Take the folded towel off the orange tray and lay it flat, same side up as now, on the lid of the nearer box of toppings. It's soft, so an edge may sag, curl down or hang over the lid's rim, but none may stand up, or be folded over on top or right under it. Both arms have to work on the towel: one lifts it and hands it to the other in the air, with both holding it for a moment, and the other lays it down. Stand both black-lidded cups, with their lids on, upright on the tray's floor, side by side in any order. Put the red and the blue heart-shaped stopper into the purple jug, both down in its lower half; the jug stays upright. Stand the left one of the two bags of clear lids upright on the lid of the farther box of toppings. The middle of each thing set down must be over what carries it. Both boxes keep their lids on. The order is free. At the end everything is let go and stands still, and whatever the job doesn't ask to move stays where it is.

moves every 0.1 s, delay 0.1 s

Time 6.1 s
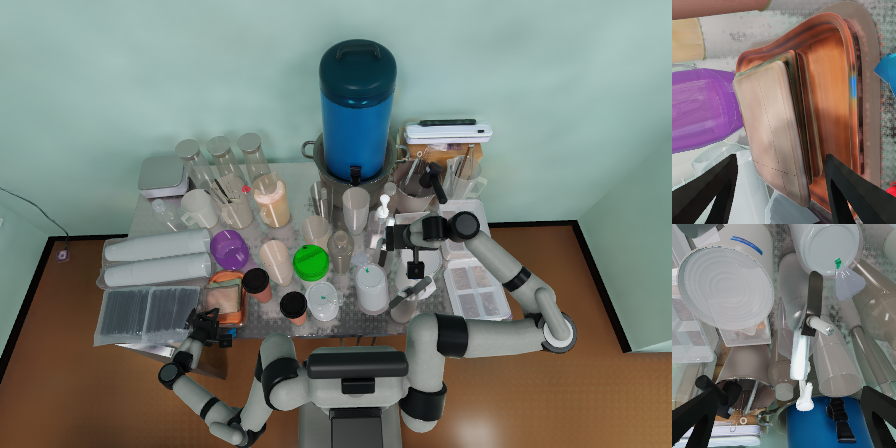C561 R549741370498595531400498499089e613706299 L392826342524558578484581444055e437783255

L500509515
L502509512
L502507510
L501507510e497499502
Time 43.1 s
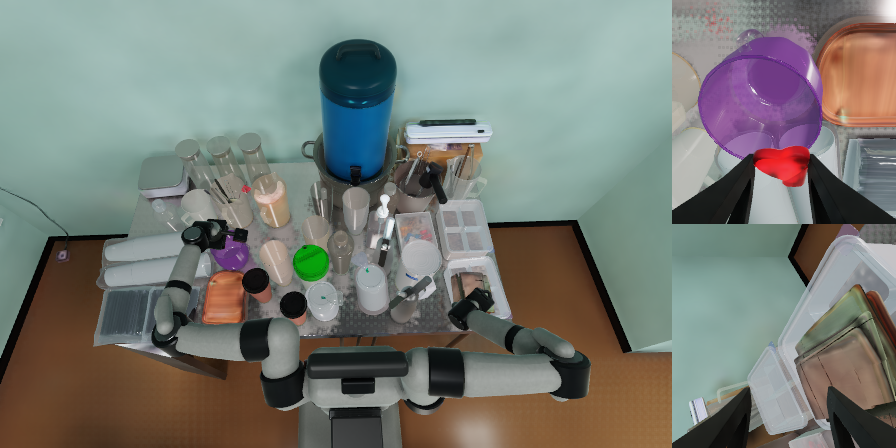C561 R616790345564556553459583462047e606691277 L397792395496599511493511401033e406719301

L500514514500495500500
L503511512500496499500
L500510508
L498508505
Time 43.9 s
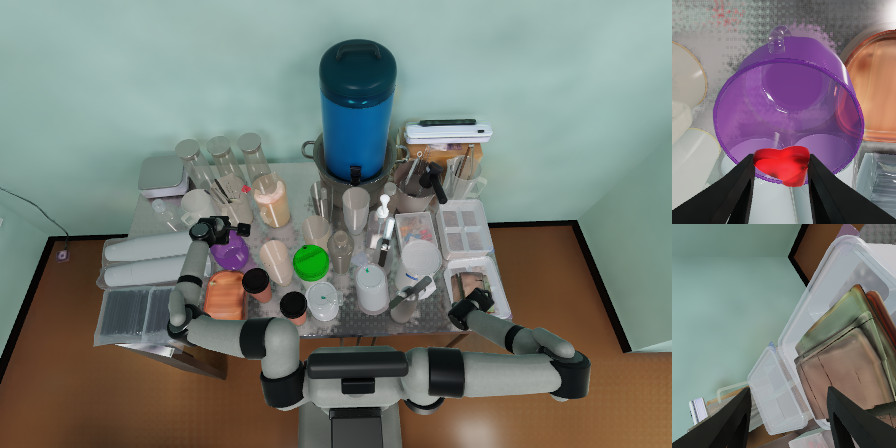C561 R616790345564556553459583462047e606691277 L397799402495599511500511401033e410727308

L499507503
L500504501
Le500506499
Le499505498
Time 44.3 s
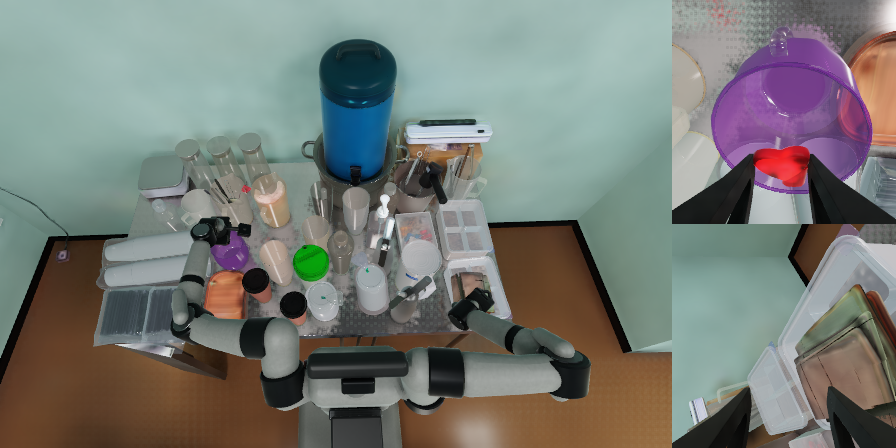C561 R616790345564556553459583462047e606691277 L397801403495599511500511401033e410729310

L501502499
L502501499
L502501499
hold
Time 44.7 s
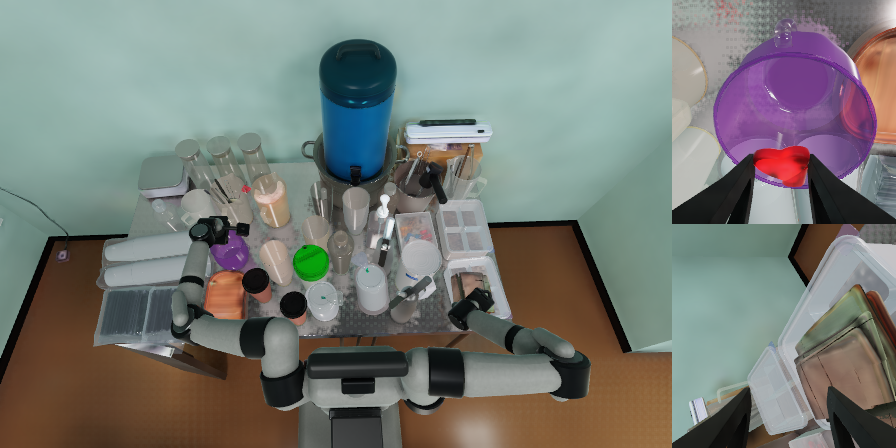C561 R616790345564556553459583462047e606691277 L396801404495599512502512401033e410730309

hold
hold
hold
hold
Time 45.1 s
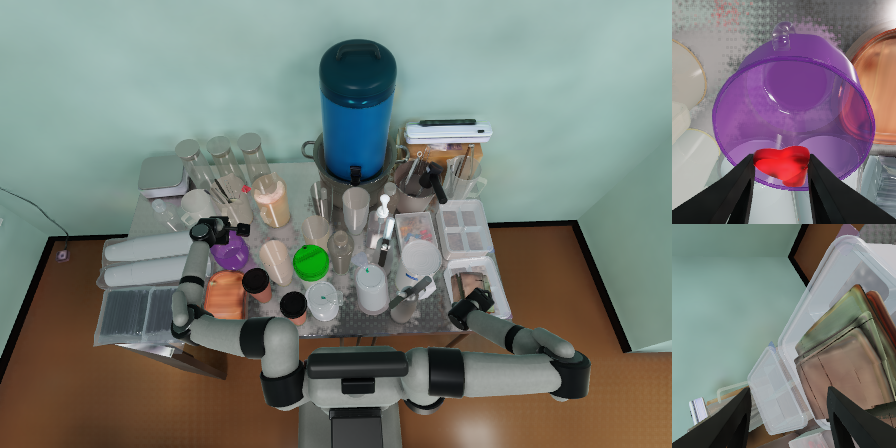C561 R616790345564556553459583462047e606691277 L396801403495599512501512401033e410730309

hold
L499505499
L499510499499500500500
L498521499498500499500
L497530499497500498500
L497535499
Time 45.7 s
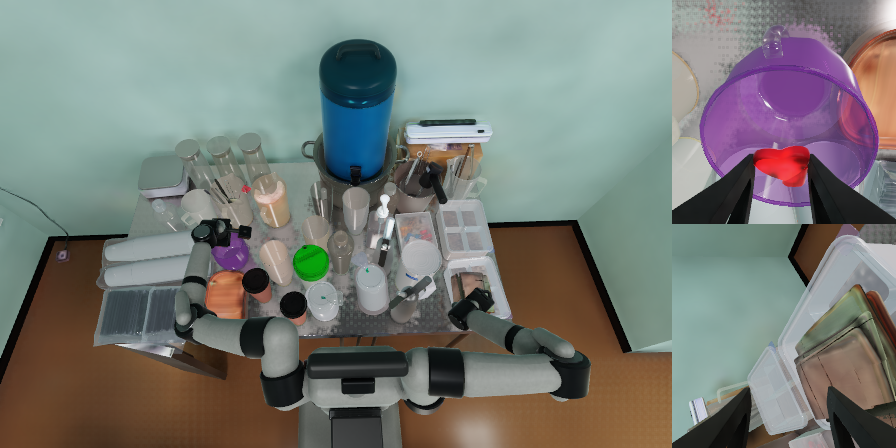C561 R616790345564556553459583462047e606691277 L396805403495599510499510400033e411732310

L499532501
L502520504
L500516504
L498514504
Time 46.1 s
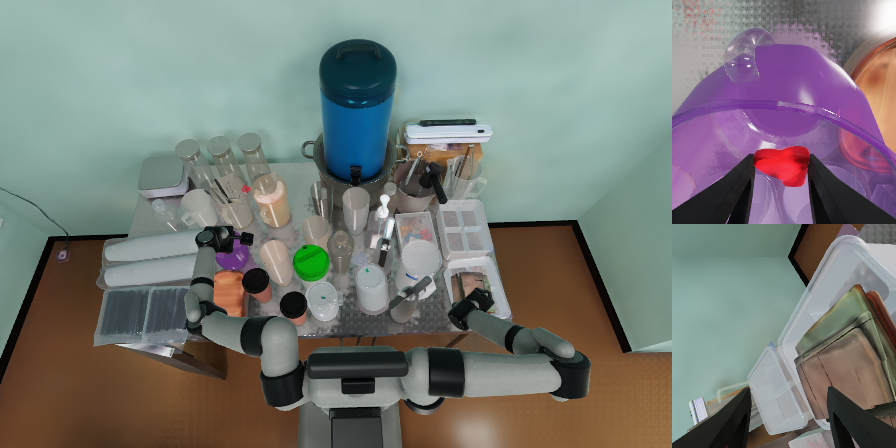C561 R616790345564556553459583462047e606691277 L396818402496600506499506400033e416739314

L498514503
L500511504
L500510503
L500508503
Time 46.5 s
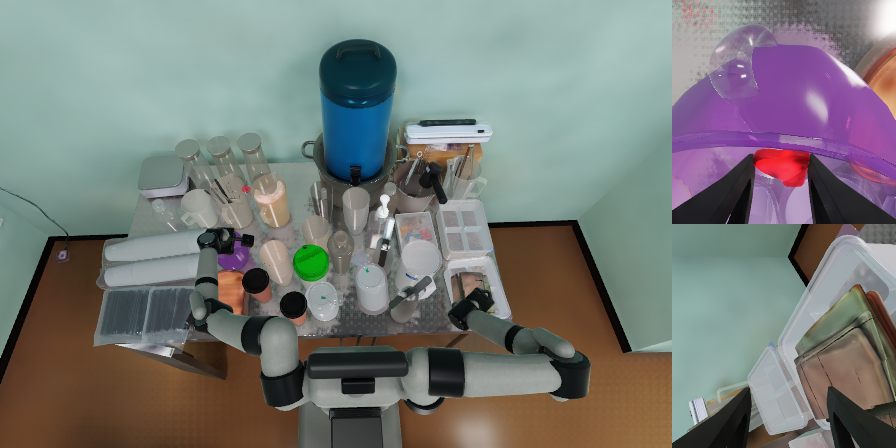C561 R616790345564556553459583462047e606691277 L395823403496600507499507400033e418741317

L499508503
L499507502
L499506502e504507502
L499506503
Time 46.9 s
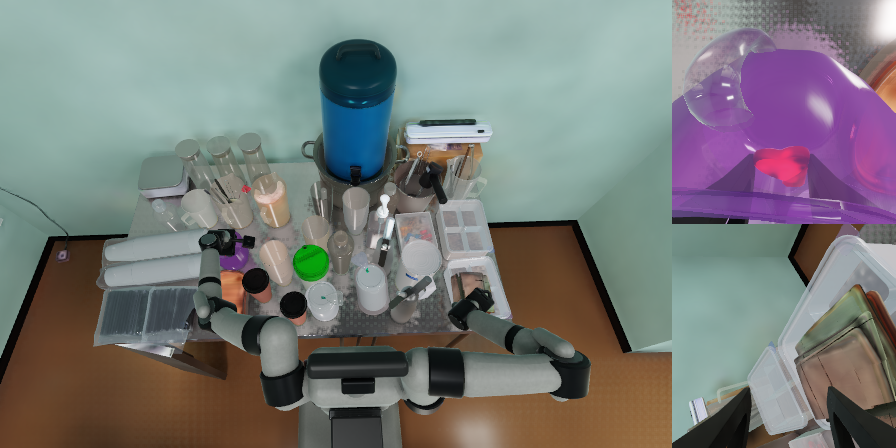C561 R616790345564556553459583462047e606691277 L395826403496600507499507400033e420743318

L499506500500499500514
L501504499500499499505
hold
hold
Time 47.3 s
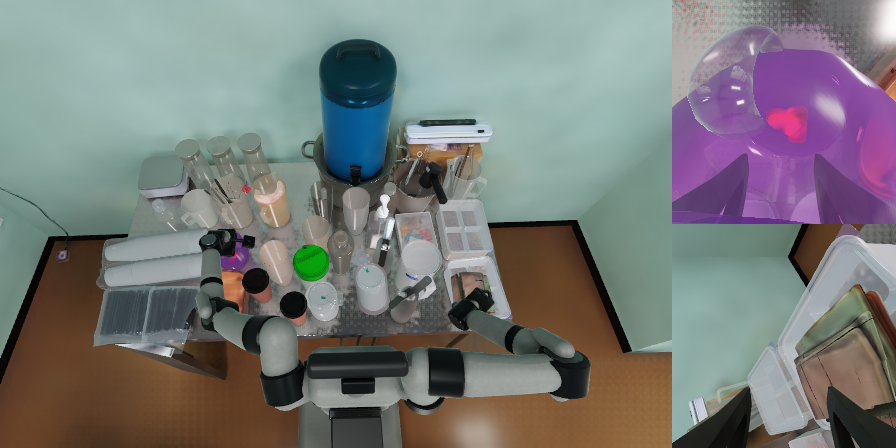C561 R616790345564556553459583462047e606691277 L395827404496600508500508400040e421744319

hold
hold
hold
hold
hold
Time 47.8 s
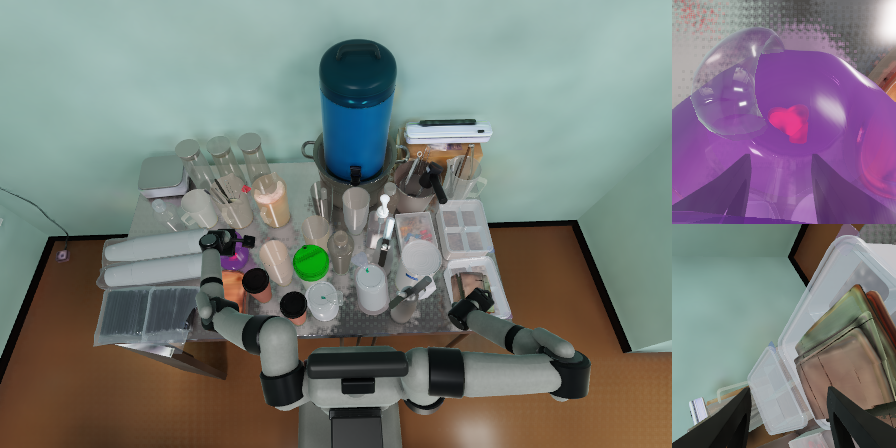C561 R616790345564556553459583462047e606691277 L395827404496600508500508400038e421744319

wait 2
L500496500
L500492500
L499481498
L500472498
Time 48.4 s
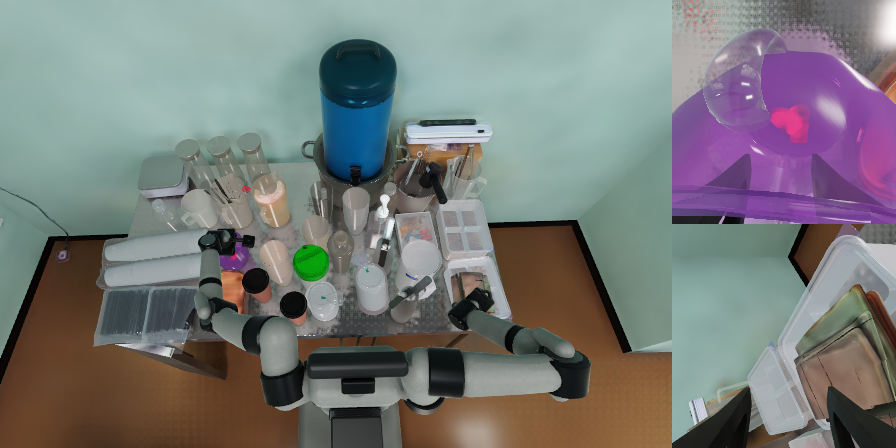C561 R616790345564556553459583462047e606691277 L396825404497600509500509400038e420743317

L498467496
L496466495
L497466495
L499466496
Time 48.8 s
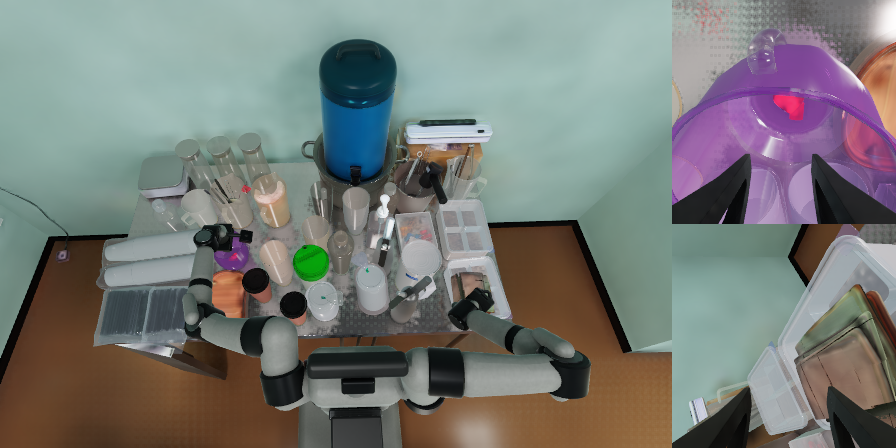C561 R616790345564556553459583462047e606691277 L396815403498600509500509400038e414739313

L500467493500502502510
L500470489500505502510e486486483
L499482475499510503507e482484475
L500494464498514503500
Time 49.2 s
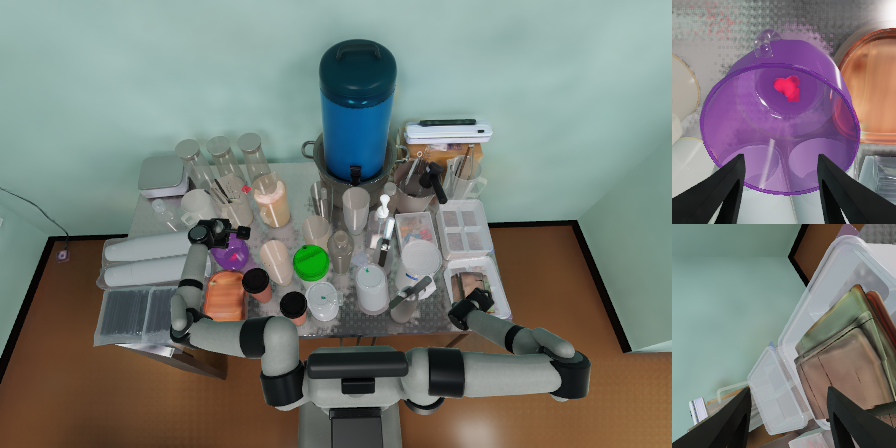C561 R616790345564556553459583462047e606691277 L397800400497599510495510401046e409731306

L499502472498510502500
L500502473499510502500
L504499469500515502500
L502498472499513502500
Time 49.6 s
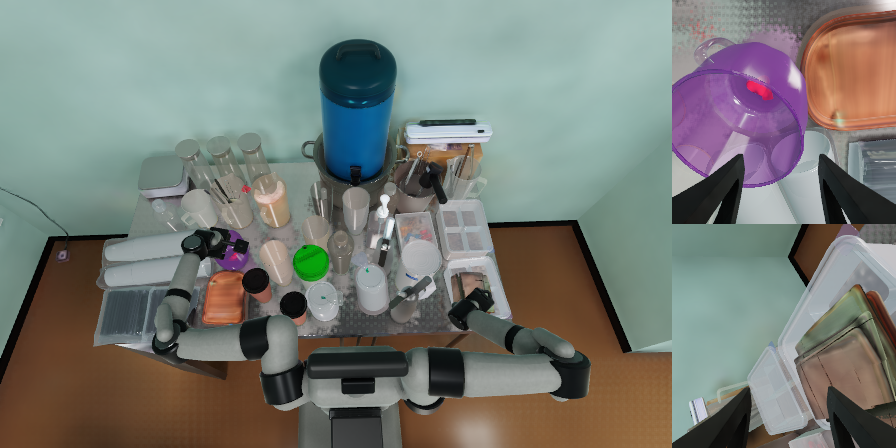C561 R616790345564556553459583462047e606691277 L398800389496599511479509403047e404723297

L498499471499511503500
L503498467500515503500
L505500472499513502500
L499499472499512503500
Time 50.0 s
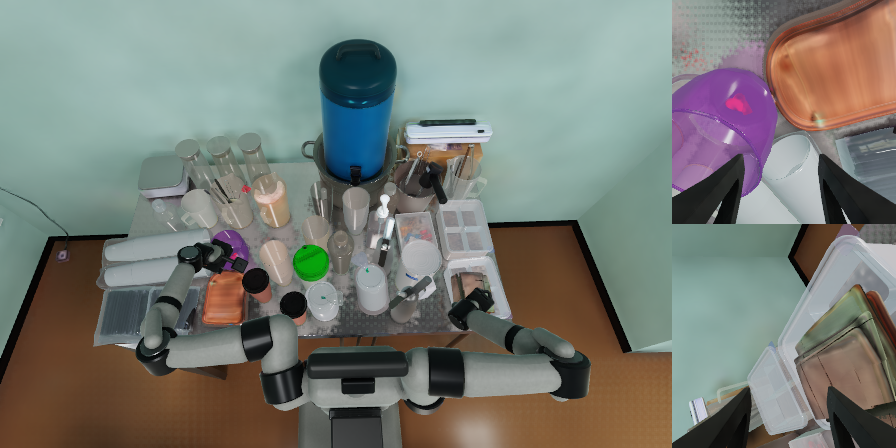C561 R616790345564556553459583462047e606691277 L398799377495599511461508408047e402712290

L503499467500516502500
L503500472499513502500
L498501472499512503500
L503502468500517503500
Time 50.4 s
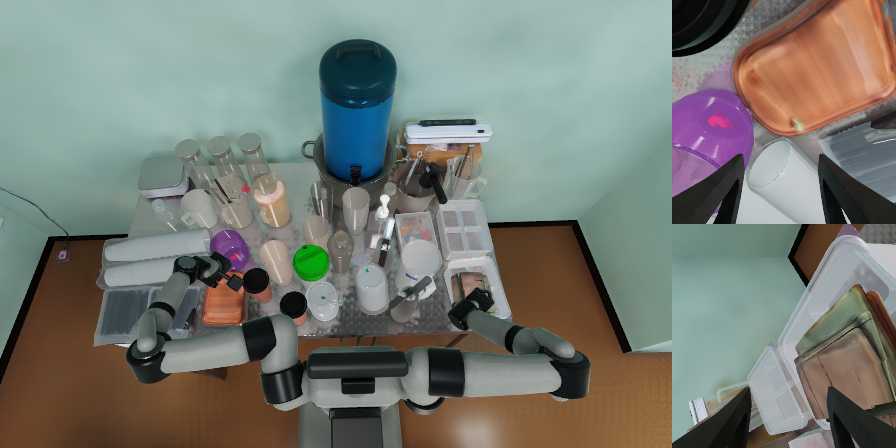C561 R616790345564556553459583462047e606691277 L398799367494599511448507415047e403704286

L503502474499512502500
L499503476499511502500
L502504472501517502500
L502509463500520503500
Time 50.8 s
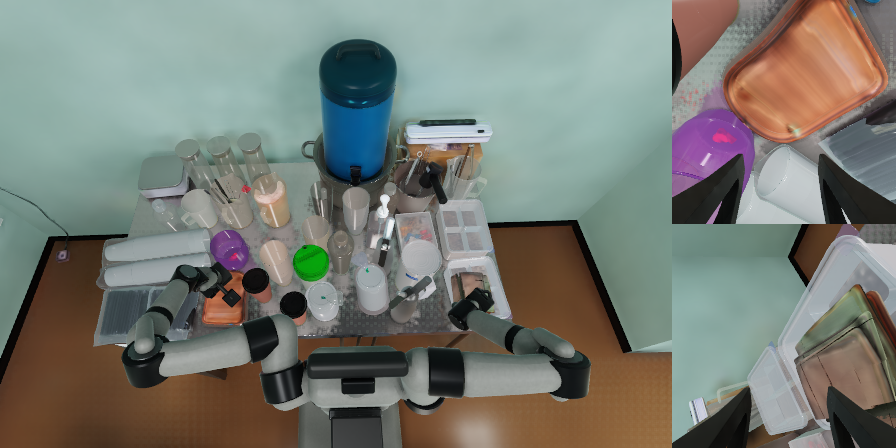C561 R616790345564556553459583462047e606691277 L400800358494599515431507428047e405696283

L500511463499519503500e509480499
L501511468500519503500e508483502
L498514468500519504500
L498515470501518503500
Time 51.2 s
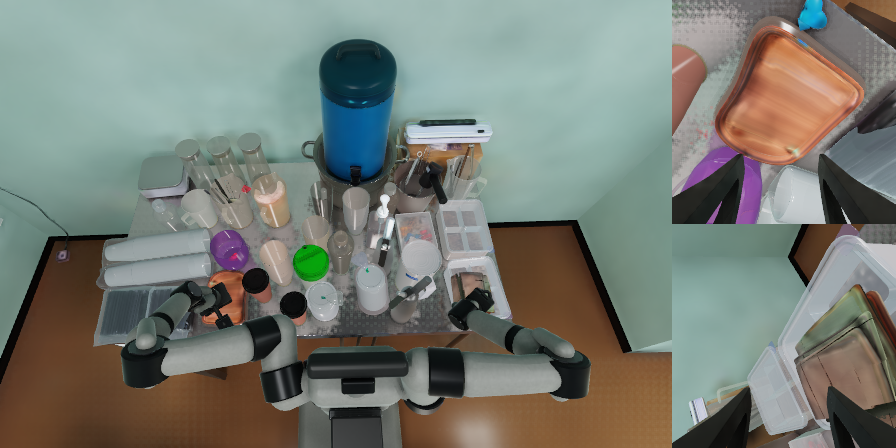C561 R616790345564556553459583462047e606691277 L400804345495598517415505447047e407690282

L500516471501518502500
L500516473502519503500
L500516473502519503500
L504521480501513501500
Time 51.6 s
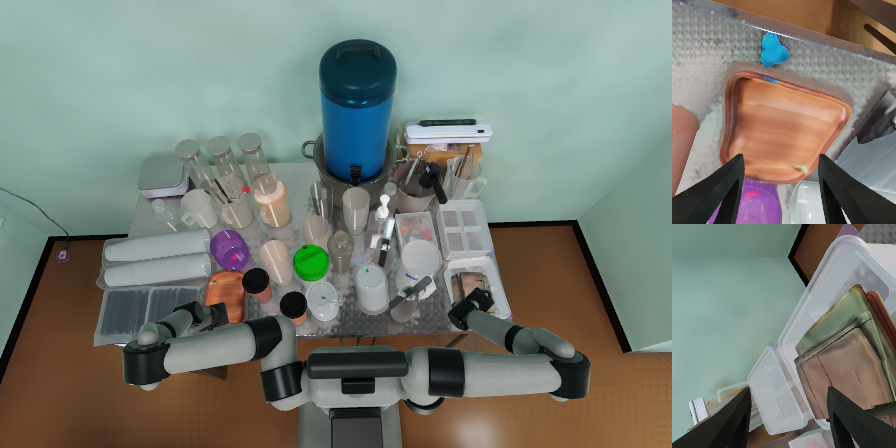C561 R616790345564556553459583462047e606691277 L398810334495598521404501471047e409688282

L506522489500507500500
L507521494501504500500
L504518496501503500500
L501511496
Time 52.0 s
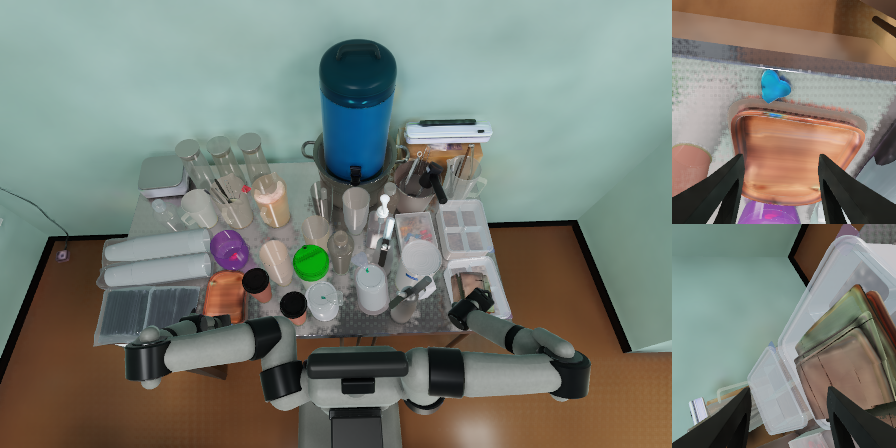C561 R616790345564556553459583462047e606691277 L401818328497597522401501485047e407692284

L501509499
L501509501
L500510500
L500509500
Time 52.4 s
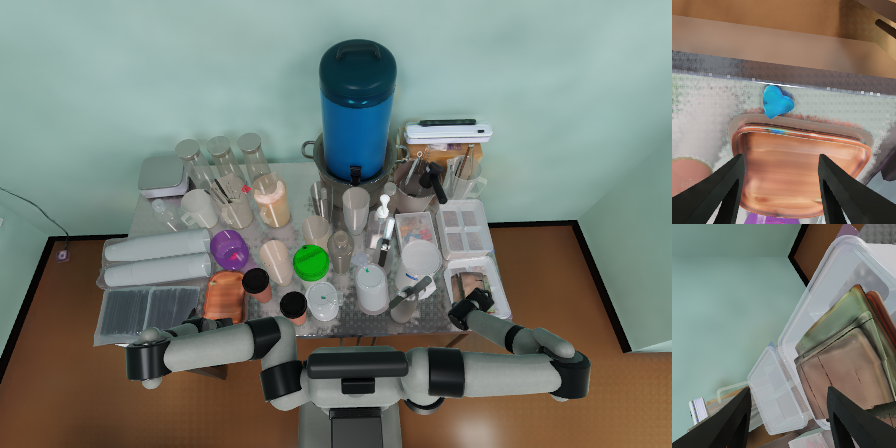C561 R616790345564556553459583462047e606691277 L401822327498598522401502485047e406695284

L500508501
L500508502
L500507502
L499504502
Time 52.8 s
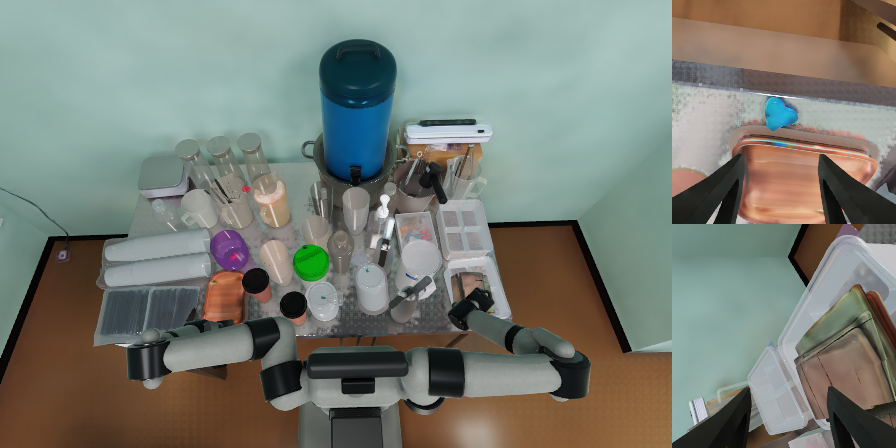C561 R616790345564556553459583462047e606691277 L402825326499598521401502485047e405697284

L498501502
L497500503
L498500503
L499500502
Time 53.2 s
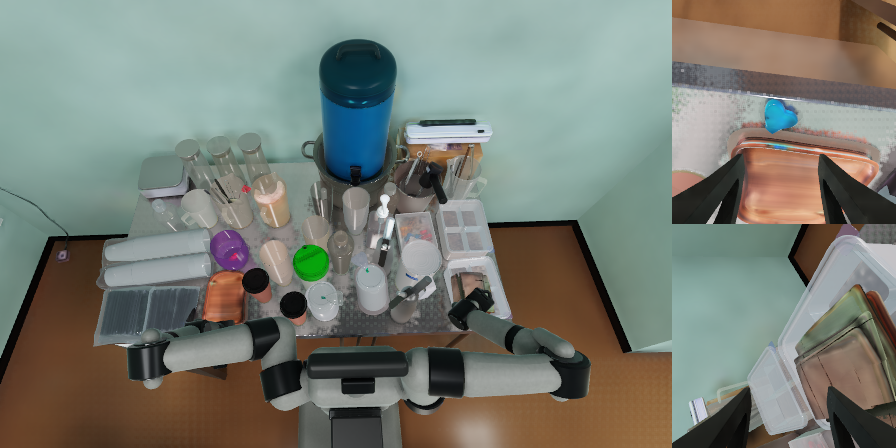C561 R616790345564556553459583462047e606691277 L402826326498598521401502485047e405698284

L499500502
hold
hold
hold
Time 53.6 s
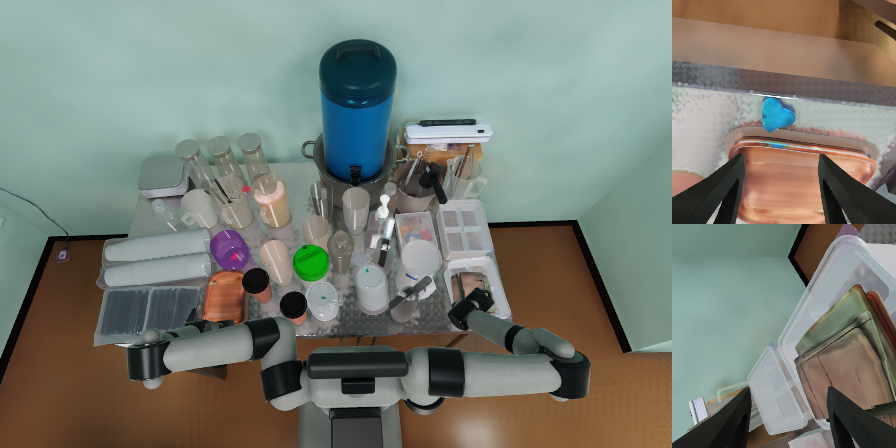C561 R616790345564556553459583462047e606691277 L402826326497598522401501485047e405699284

L501505502
L500509502500501501500
L500518502500502500500
L499521501
L501520500499501500500
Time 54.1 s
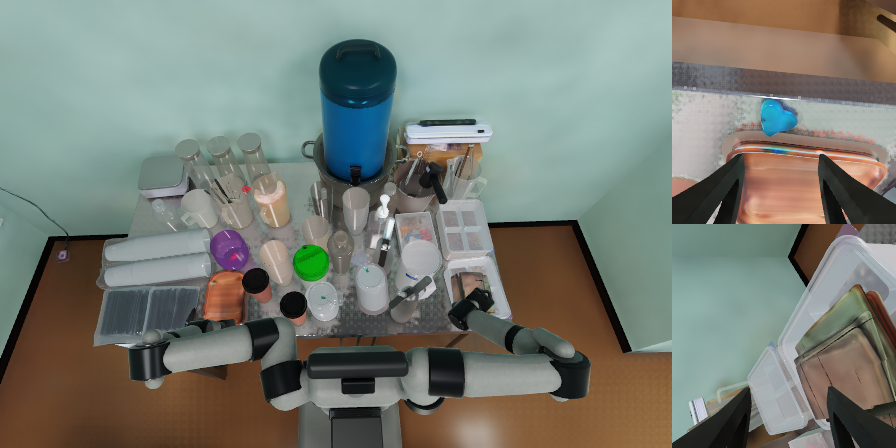C561 R616790345564556553459583462047e606691277 L402830328497597523401500487047e404702285

L502517499
L500513499
L499511497498501500500
L499510497
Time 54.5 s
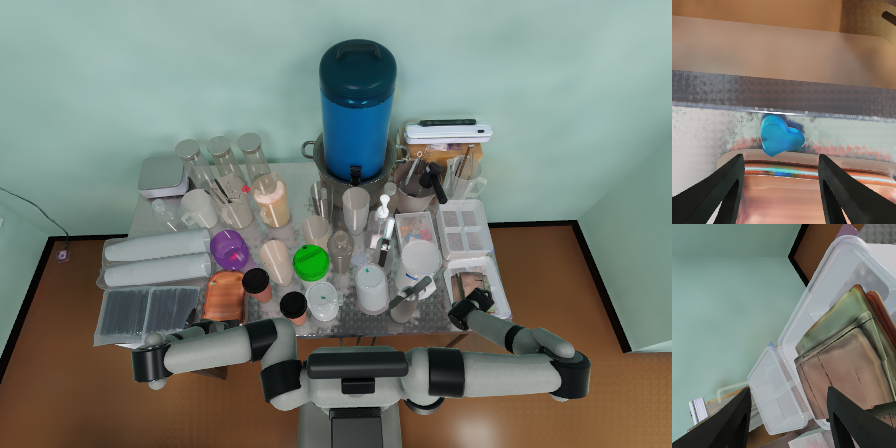C561 R616790345564556553459583462047e606691277 L402836330497597524401500488047e402709285

L499509498
L499508497
L498508497
L498507498
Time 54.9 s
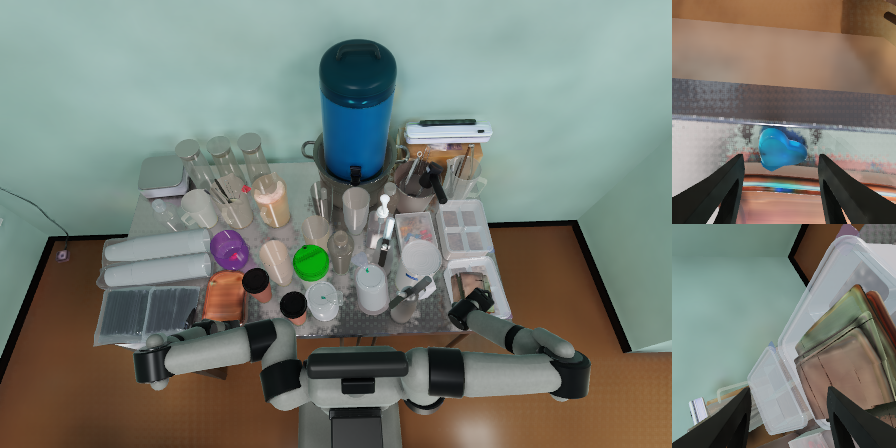C561 R616790345564556553459583462047e606691277 L402839330498597523401500489047e402712285

L499505497499500500495
L499502496499500500495
L498501496499500500492
L498501497499500500492
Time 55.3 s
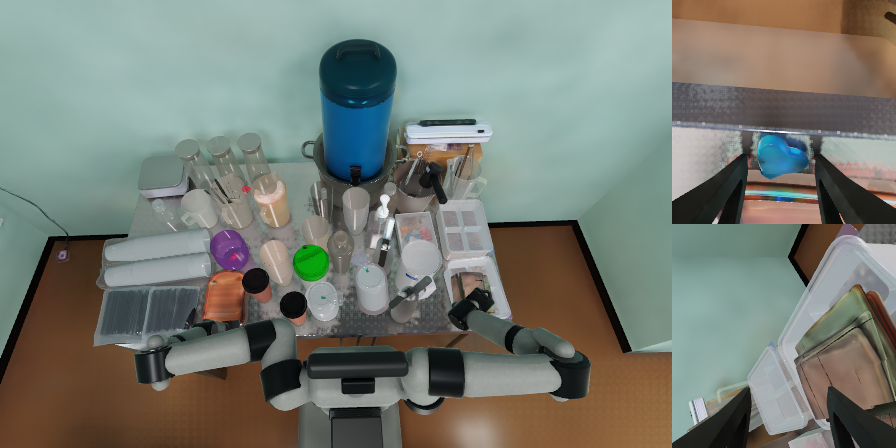C561 R616790345564556553459583462047e606691277 L402840330498597523401500489041e401714285

L498501497499500500492
L500500497499500500492
L500500498499500500492
L501500499499500500492
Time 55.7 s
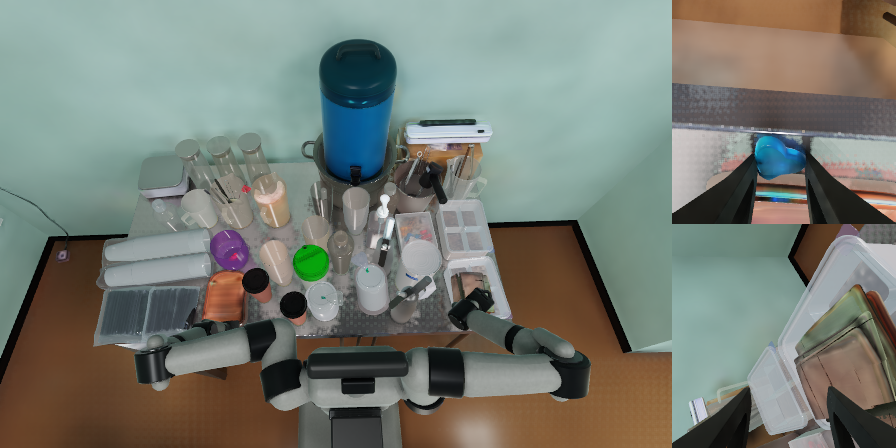C561 R616790345564556553459583462047e606691277 L402840330497597523401500489030e401714285

L501500499499500499492
L500500499500500500495
L500500499500500500506
hold
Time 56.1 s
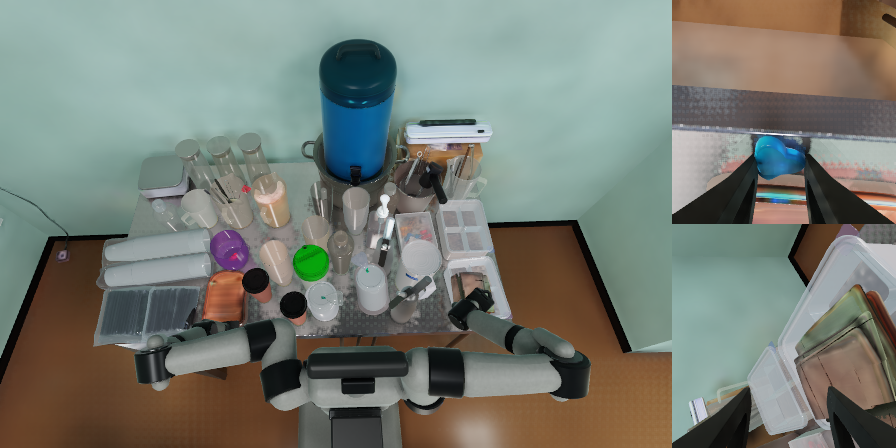C561 R616790345564556553459583462047e606691277 L402840330497597522401500489029e401714285

hold
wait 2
L500492501
L499484500
L498466502
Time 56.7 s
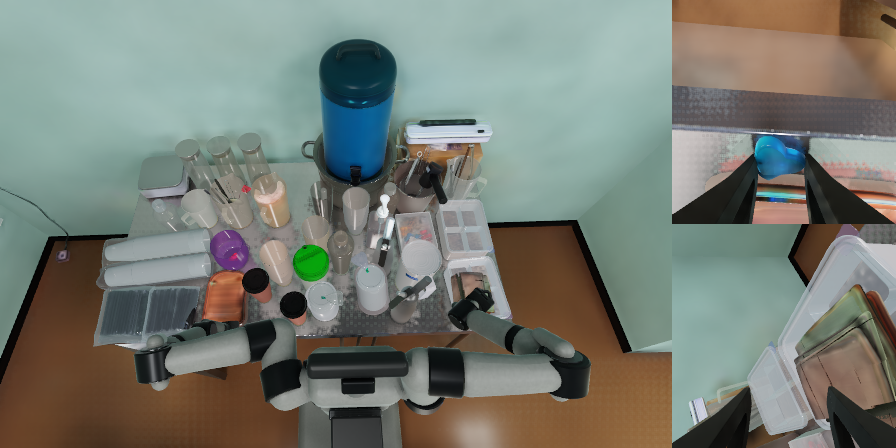C561 R616790345564556553459583462047e606691277 L401839329497598522401499489029e402711285

L498452506501499499500
L496450514500493500500
L497456519499488499500
L501464524499485498500
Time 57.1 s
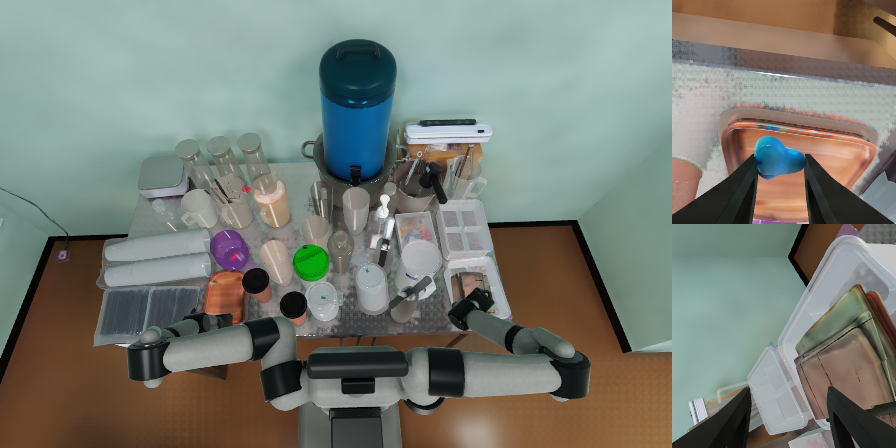C561 R616790345564556553459583462047e606691277 L400823332497598521402501482029e405698284

L502468528499483498500
L501470530499482499500
L501471529499481499500
L502473529499481498500
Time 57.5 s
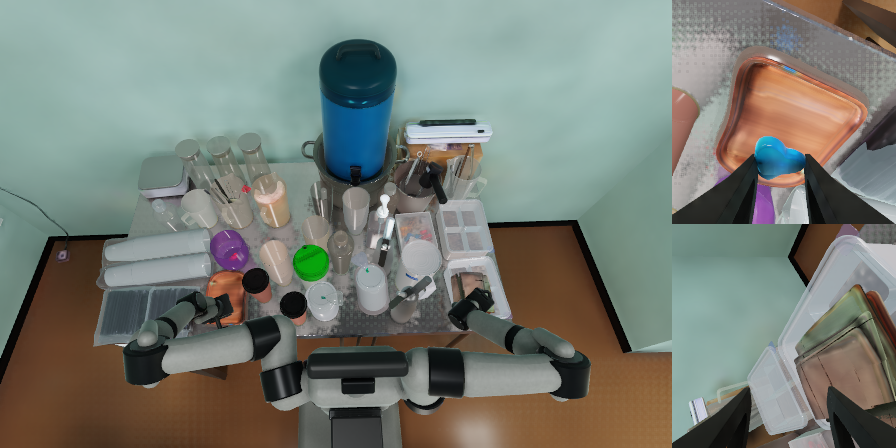C561 R616790345564556553459583462047e606691277 L401811342495598517410503457029e406693283

L499474530499481498500
L499477531499482498500
L499480531499482497500
L499484532499481497500
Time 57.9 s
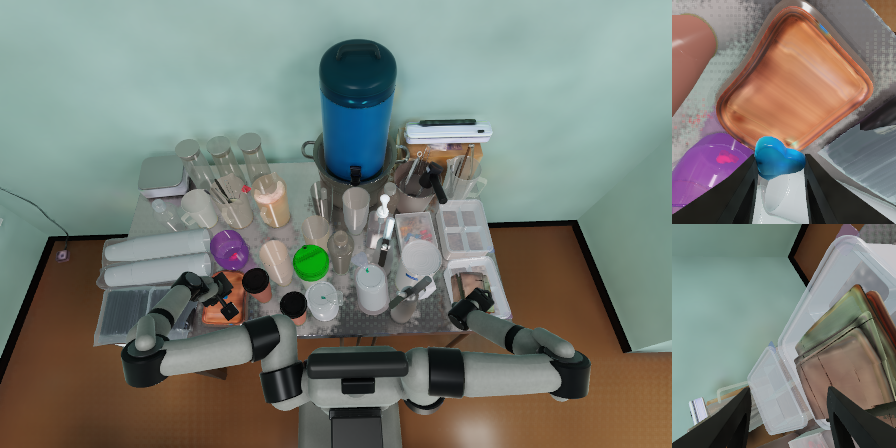C561 R616790345564556553459583462047e606691277 L401801353494599514425505434029e406694283

L499486532499481497500
L499489535500481497500
L498490537500480498500
L498493537500480498500
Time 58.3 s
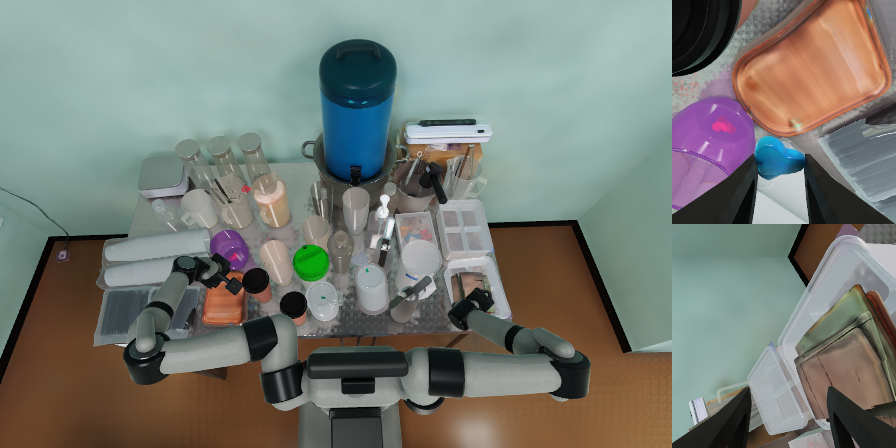C561 R616790345564556553459583462047e606691277 L399796366494599510446506416029e403701286

L499495537500481497500
L498496537500481496500
L499496538501480496500
L502498524501488497500e499536508
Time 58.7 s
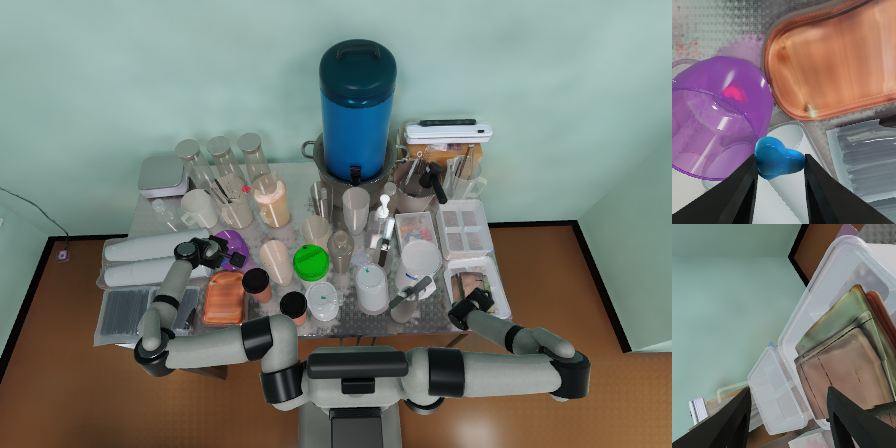C561 R616790345564556553459583462047e606691277 L397794381494599508471507404029e402715291

L502498524500489498500e503540511
L498503524498484498500
L505507518499489496500
L504507518500493497500
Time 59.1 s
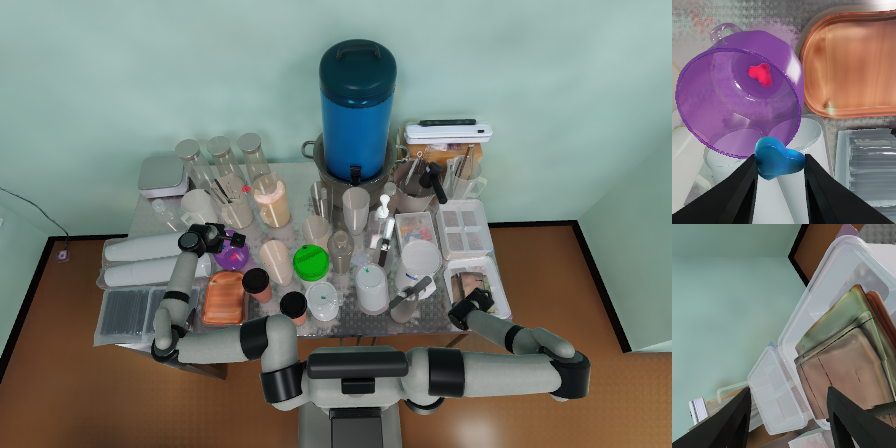C561 R616790345564556553459583462047e606691277 L396793391496600508490508401029e403729297

L498507519500493500500
L500510519500493499500
L504509513500496498500
L501507509e506499511
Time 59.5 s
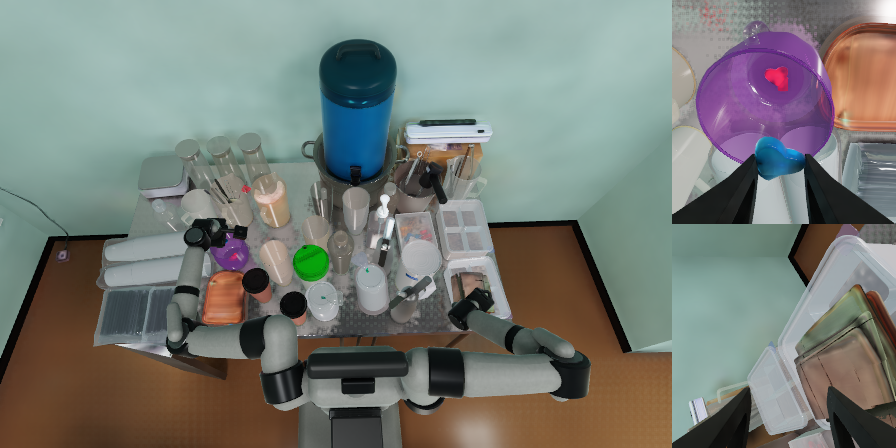C561 R616790345564556553459583462047e606691277 L396796398496600508499508400029e407735303

L500507506e504496508
L498505506
L500504507
L500505506
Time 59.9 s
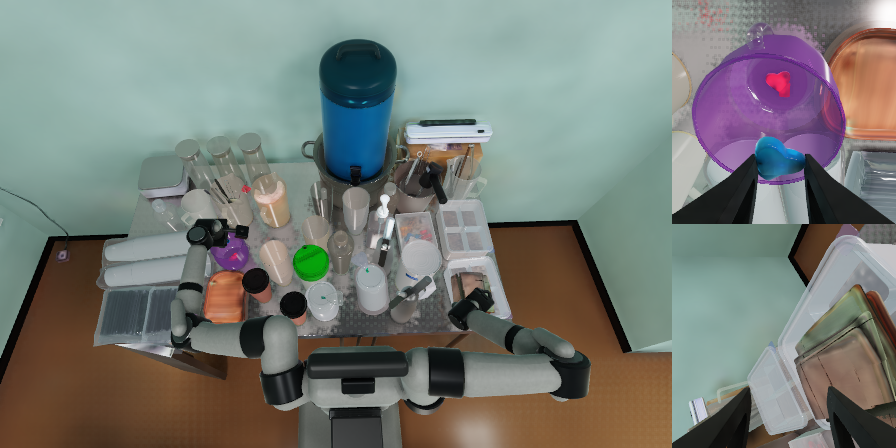C561 R616790345564556553459583462047e606691277 L396800399497600507501507400029e409736305

L501505505
L500505505
L500503505
L500500504e501495504
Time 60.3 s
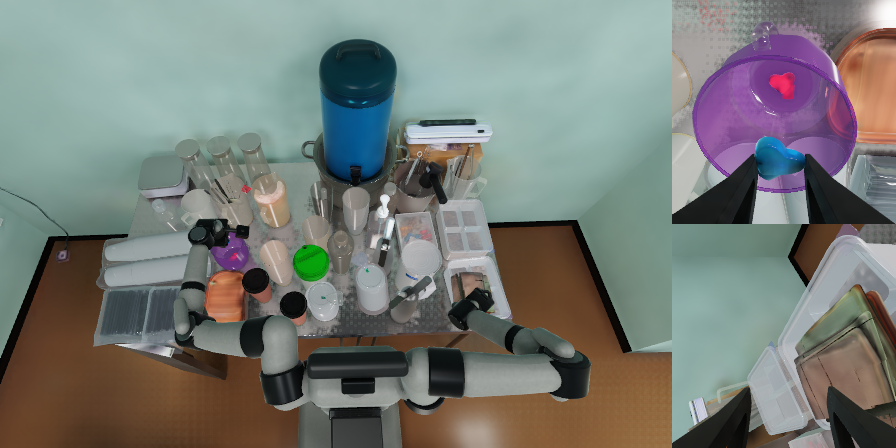C561 R616790345564556553459583462047e606691277 L396802401497600507501507400029e410737307

L500498503e500494502
L500497502
L499498501
L499498501
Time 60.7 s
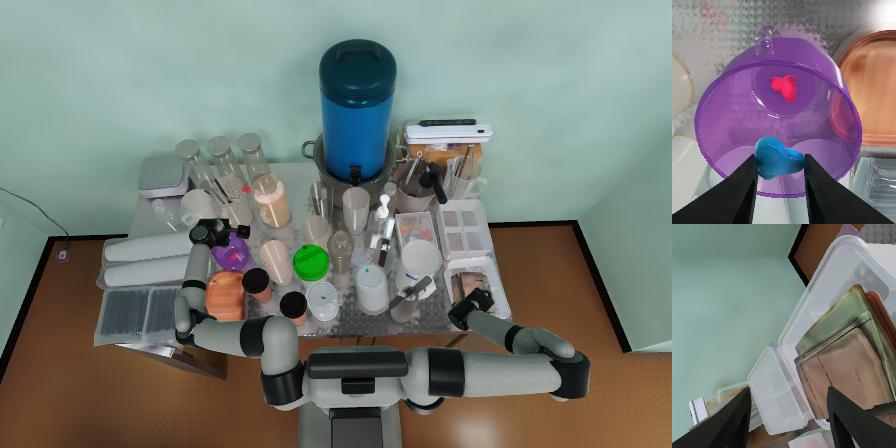C561 R616790345564556553459583462047e606691277 L396803401496600507500507400029e410736308

hold
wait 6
L499505501
L498511502501500501500
L497522503502500501500
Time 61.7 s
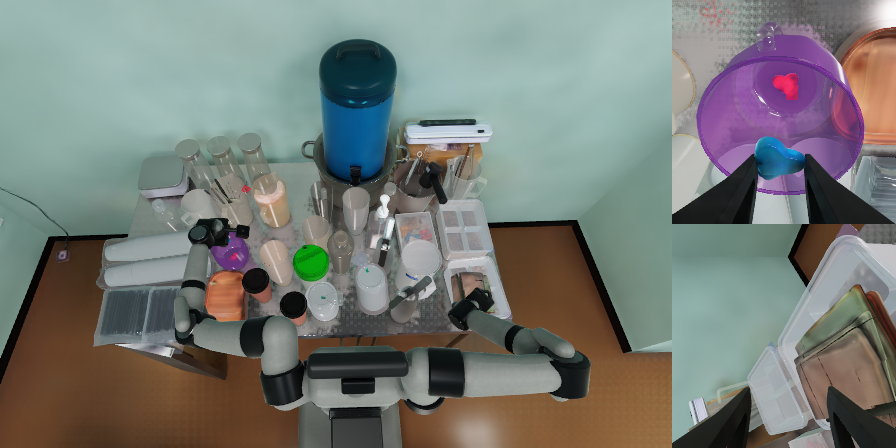C561 R616790345564556553459583462047e606691277 L396803402497600508500508400029e410736308

L499530504502501501500
L500537501
L501534501
L502521502
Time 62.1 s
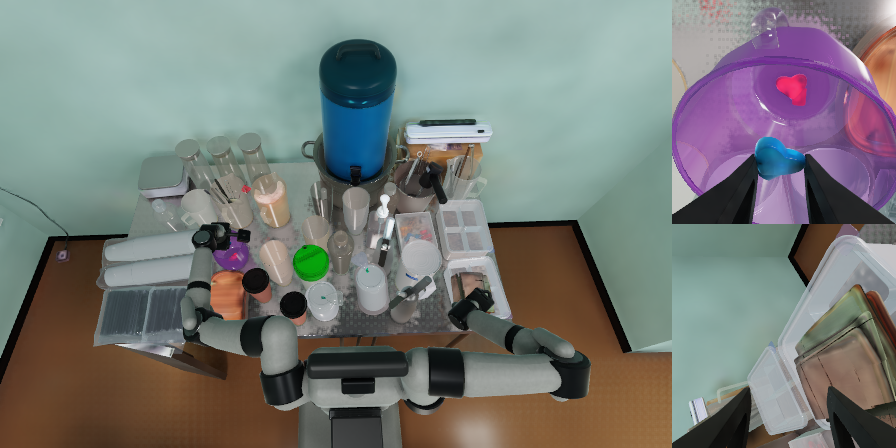C561 R616790345564556553459583462047e606691277 L394813403494599511500511401029e413741311

L502516502
L500515502
L500515502
L502512503
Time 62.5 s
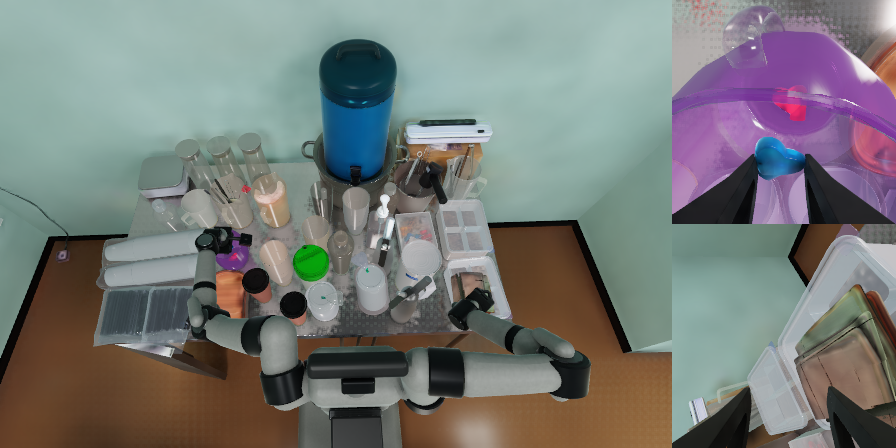C561 R616790345564556553459583462047e606691277 L393821403495599510500510401029e417744313

L502508503
L501507503
L500508502
L501507501
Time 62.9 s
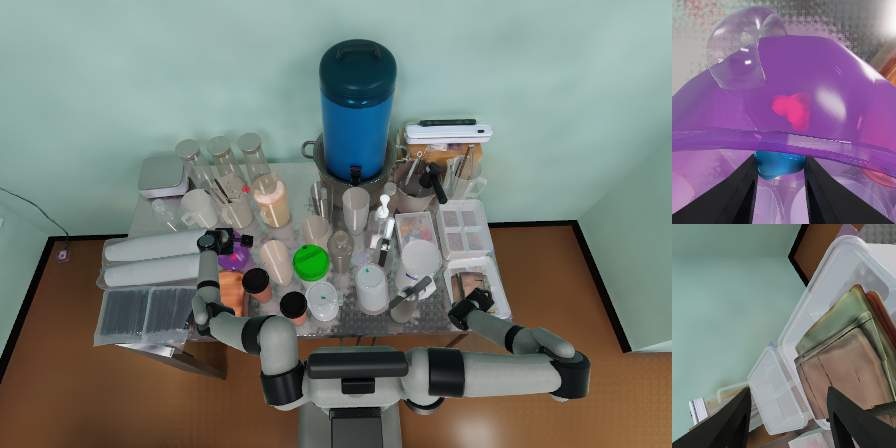C561 R616790345564556553459583462047e606691277 L393824404495599510500510401029e419746316

L502506501
L501506502
L500504501500499500514
L502502501500500500505
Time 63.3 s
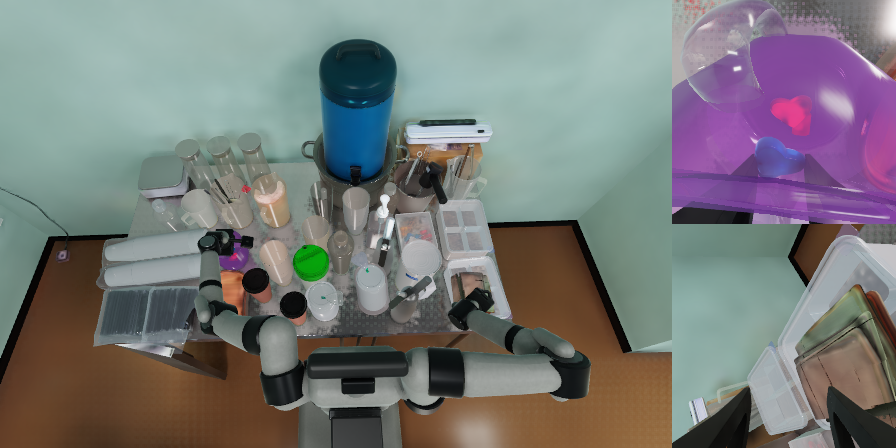C561 R616790345564556553459583462047e606691277 L393826404495599510500510401030e420746317

hold
hold
hold
hold
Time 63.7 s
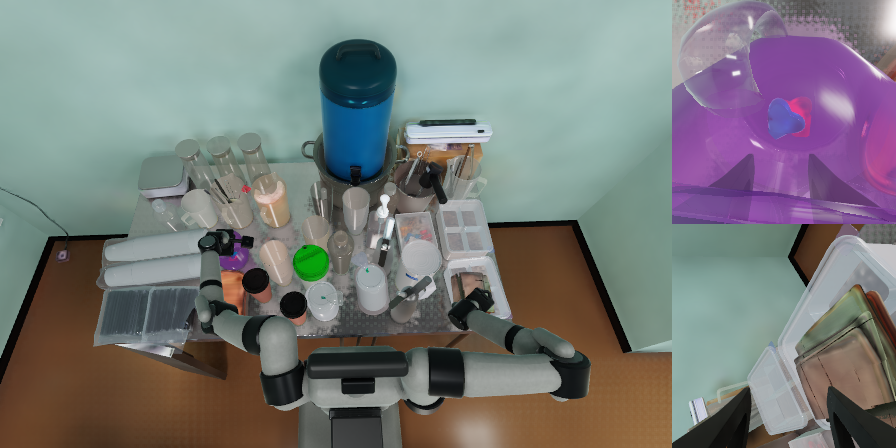C561 R616790345564556553459583462047e606691277 L393827404495599510500510401034e421746317

hold
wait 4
L500496500
L500492499
L501482497
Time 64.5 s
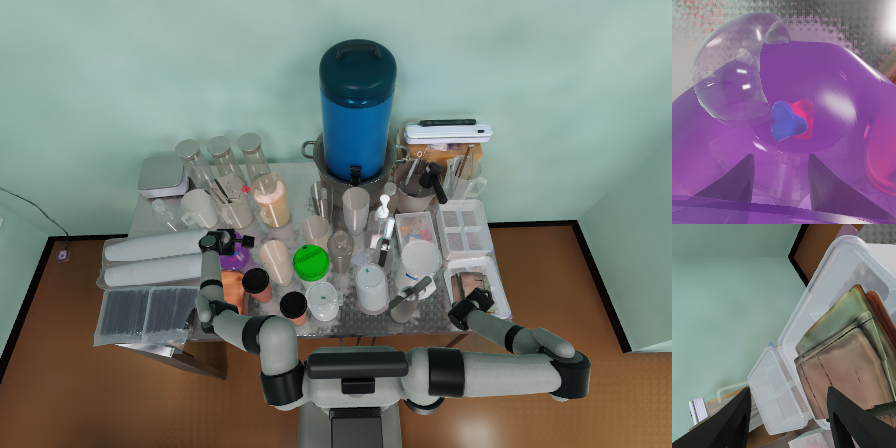C561 R616791345564556553459583462047e606691277 L394826405495599511499511401034e420746317

L498475493
L497471492
L497471490
L499470491
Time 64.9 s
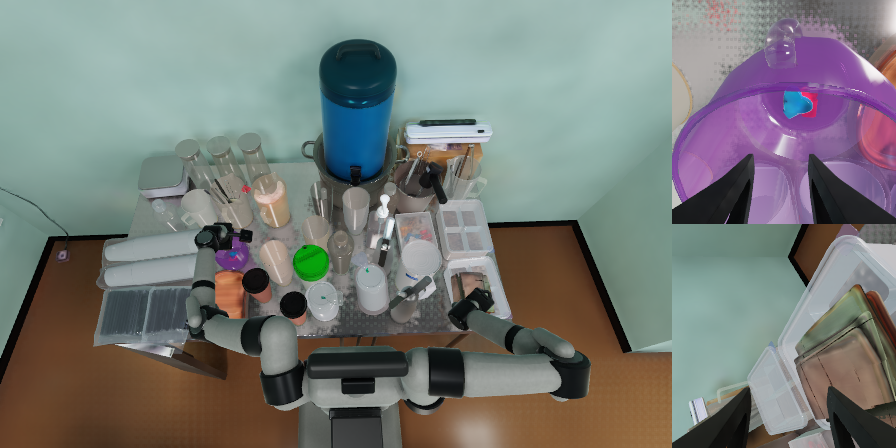C561 R616791345564556553459583462047e606691277 L395814405495599513499513401034e415742312

L499471491
L499475488498498498540
L499476487498498496540e488490486
L498484482498496492540e488492484
